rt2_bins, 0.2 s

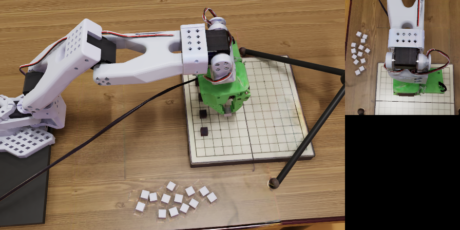R 303 -10 44, 21 -1 -98, -98 0 -21, 10. Camera 190 -262 526, 4 45 -89, 100 -8 0

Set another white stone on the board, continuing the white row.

0 128 128 126 128 127 129 255
